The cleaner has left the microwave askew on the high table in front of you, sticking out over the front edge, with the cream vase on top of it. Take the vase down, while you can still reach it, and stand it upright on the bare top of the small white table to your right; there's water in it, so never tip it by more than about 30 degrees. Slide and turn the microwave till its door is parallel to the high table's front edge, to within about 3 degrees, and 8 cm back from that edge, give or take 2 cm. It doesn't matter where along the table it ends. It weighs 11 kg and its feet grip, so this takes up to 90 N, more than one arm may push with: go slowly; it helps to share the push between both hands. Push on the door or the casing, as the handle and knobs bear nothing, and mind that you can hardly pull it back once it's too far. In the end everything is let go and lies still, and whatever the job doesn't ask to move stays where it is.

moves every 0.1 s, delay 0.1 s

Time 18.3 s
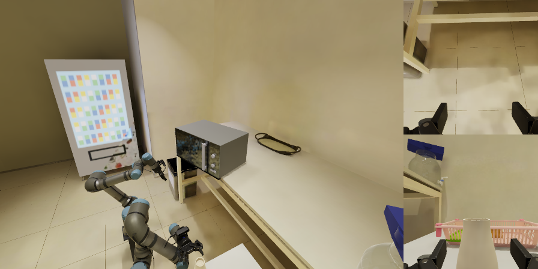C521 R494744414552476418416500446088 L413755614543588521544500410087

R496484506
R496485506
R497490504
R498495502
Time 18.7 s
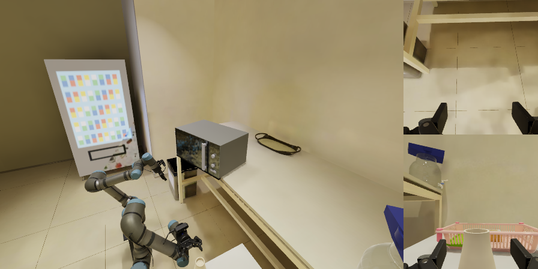C521 R493739416552476418416500446088 L413755614543588521544500410087

R499499500
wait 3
L503497501501501499500
L510490503504502498500
L522478505508504495500
L534465506513507492500
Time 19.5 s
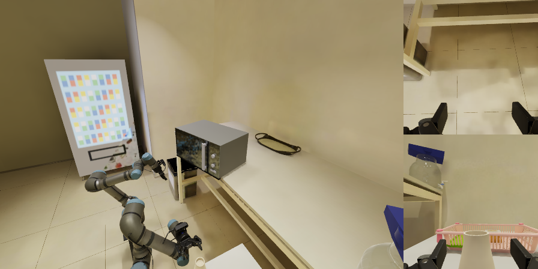C521 R492738416552476418416500447088 L415753614545586523543502410087

L545452506517509489500
L552439504520510486500
L557426500522509483500
L559415495523508481500
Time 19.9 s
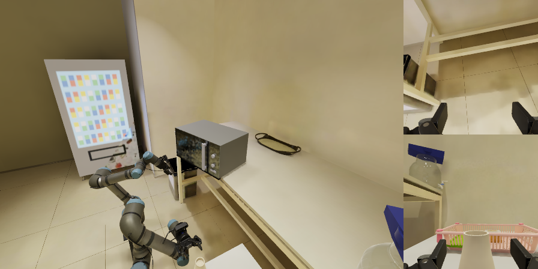C521 R492738416552476418416500447088 L431735616560572534534516407087

L558405488524507479500
L552399483523505478500
L543396477521503476500
L533396473518500476500
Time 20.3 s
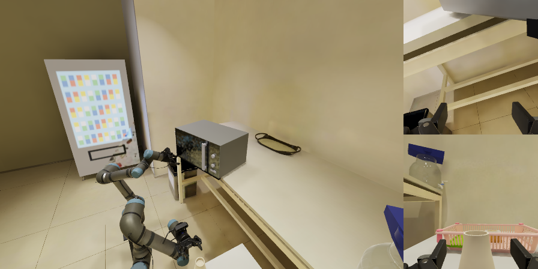C521 R492738416552476418416500447088 L451701612578542546533534412087

L521402469514497476500
L500500500500500500500
L500500500500500500500
L498506504
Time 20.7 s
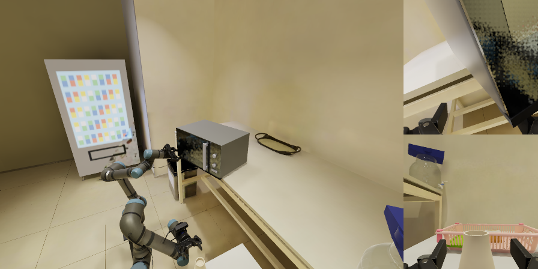C521 R492738416552476418416500447088 L456686608583528549537539416087

L501502500
hold
hold
L496501496
L491501492
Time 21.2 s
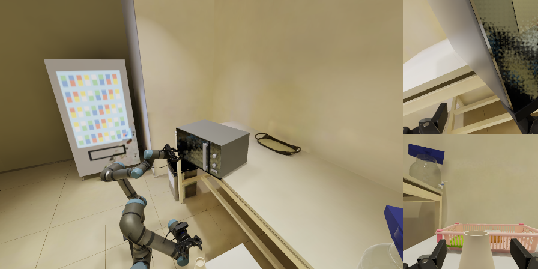C521 R492738416552476418416500447088 L456687608582528550537539416087

L488501488
L488501489499500499500
L488502489
L488502489
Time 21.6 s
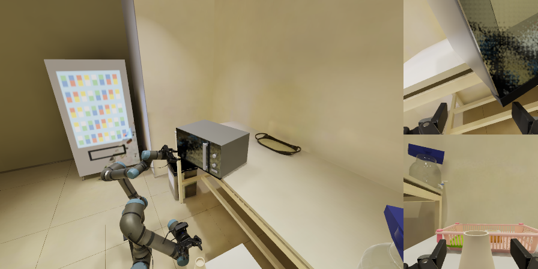C521 R492738416552476418416500447088 L452688605582528549538538416087

L488501488
L490501490
L492498490498500498460
L493496489496500497460
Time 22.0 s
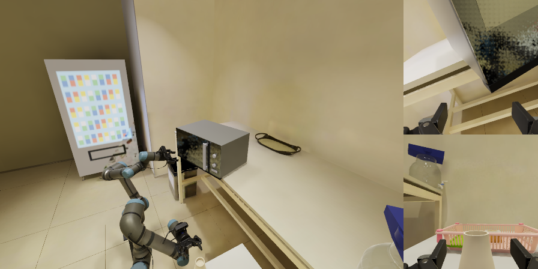C521 R492738416552476418416500447088 L448688601583528549538538415087

L493493487495500496460
L492492487496500496460
L493491487496500496460
L493492487496500496460
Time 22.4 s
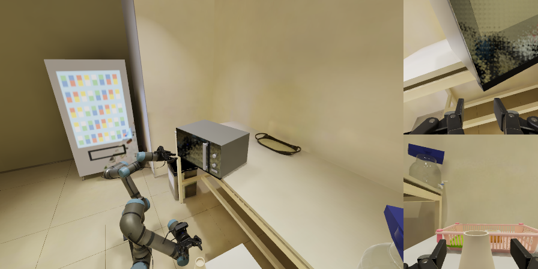C521 R492738416552476418416500447088 L446686596584526548539532414037

L493492487496500496470
L493493489497500497484
L498490491497500497495
L502488493496500497500
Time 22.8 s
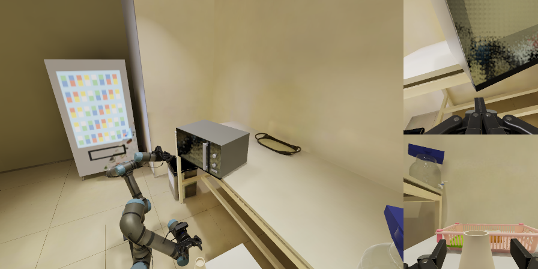C521 R492738416552476418416500447088 L443683592585525547540526412000

L505486492496501496500
L505486492496501496500
L503491494497500497500
L503490495497500498500
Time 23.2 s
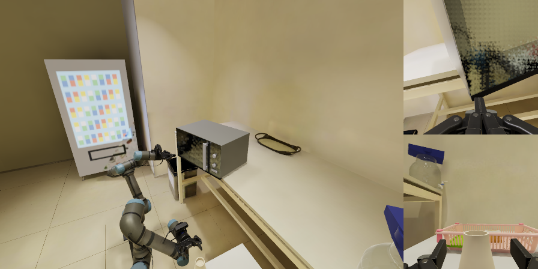C521 R492738416552476418416500447088 L445679589586523545541520411000

L504489494497500497500
L505485492497500496500
L505486491496500496500
L503491494497500498500
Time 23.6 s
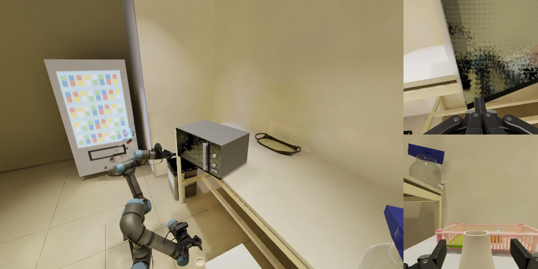C521 R492738416552476418416500447088 L446675587587522544542515410000

L505491496497500498500
L507490497497500497500
L509486496496500496500
L509486496496501497500
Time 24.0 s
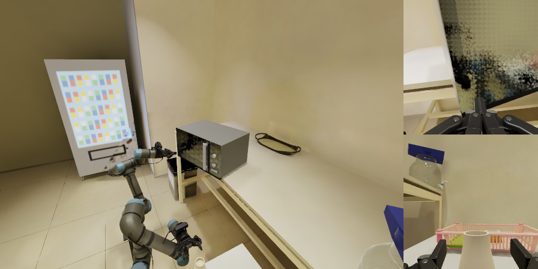C521 R492738416552476418416500447088 L448671585588520543542510410000

L508486496496500497500
L509486497496500496500
L509487496496500496500
L508487497497500496500
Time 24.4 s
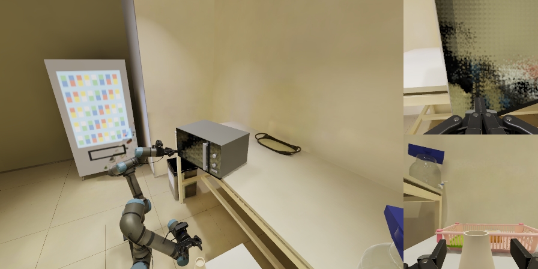C521 R492738416552476418416500447088 L451666583589519542542503409000

L505491498
L502496499
hold
hold
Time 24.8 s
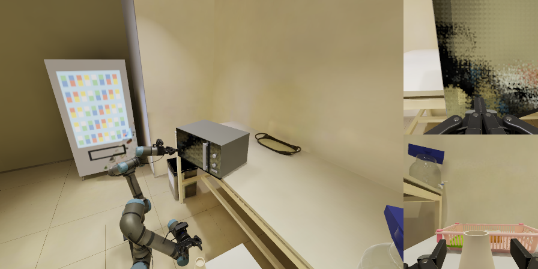C521 R492738416552476418416500447088 L453663583589517542542500409000

hold
hold
L503498505
L506496510
L508494514
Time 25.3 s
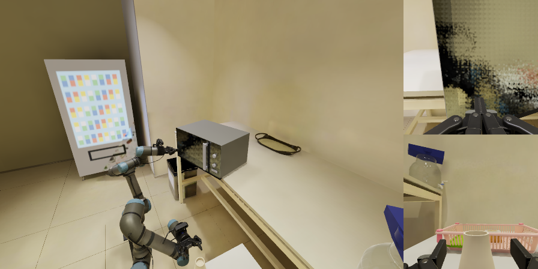C521 R492738416552476418416500447088 L454663584589517542542500409000

L508494513
L508494513
L500500500
L500500500
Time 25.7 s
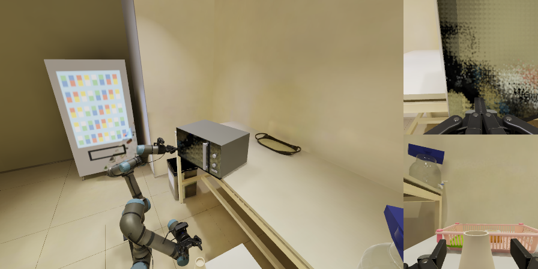C521 R492738416552476418416500447088 L455662586589517541542500409000

hold
L498501497
hold
L505499503
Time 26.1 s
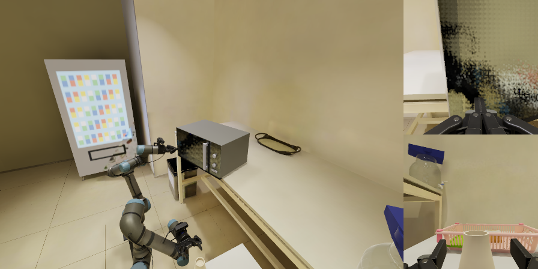C521 R492738416552476418416500447088 L454661586589517542542500409000

L510497507
L514496509
L500500500
L500500500
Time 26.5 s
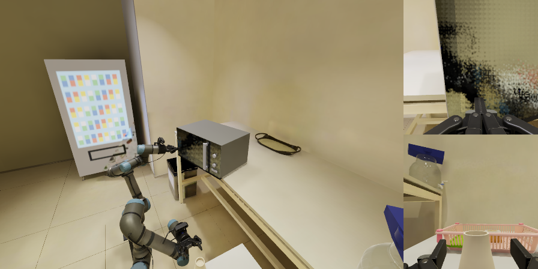C521 R492738416552476418415500447088 L456661586590517541542500409000

L498499500
L499501497
L504499504500501500500
L508498508
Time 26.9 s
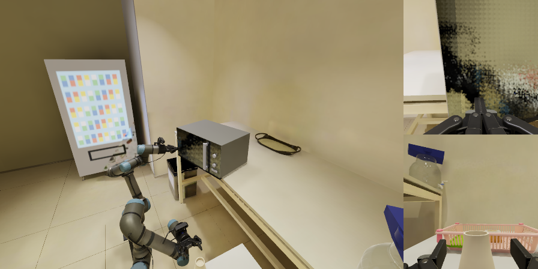C521 R492738416552476418415500447088 L455661586589517542542500409000

L511496512
L500500500
L500500500
L497498500
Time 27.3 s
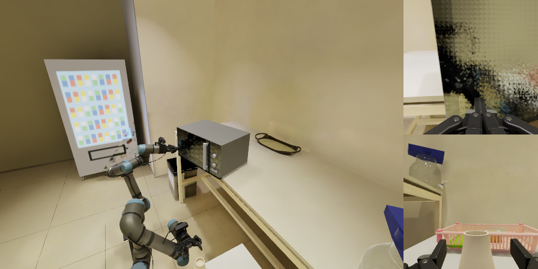C521 R492738416552476418415500447088 L456661587590517541541500409000

L499501498
hold
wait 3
L504499504
L507497509
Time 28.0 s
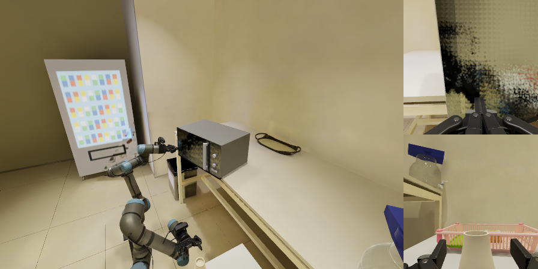C521 R492738416552476418415500447088 L456661587590517541541500409000

L510495512
L500500500
L500500500
hold
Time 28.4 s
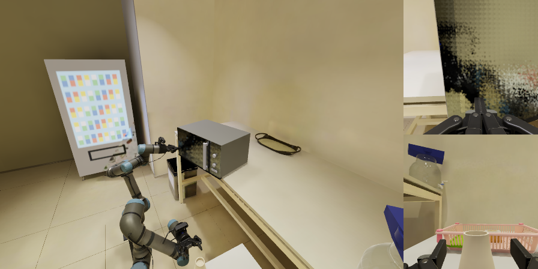C521 R492738416552476418415500447088 L457661587590517541541500409000

L498501497
hold
L502499505
L504497511
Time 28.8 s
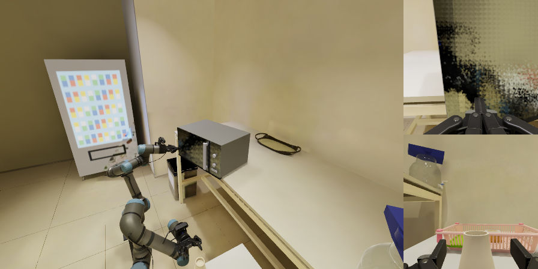C521 R492738416552476418415500447088 L456661587590517541541500409000

L506495515
L506495515
L500500500
L500500500
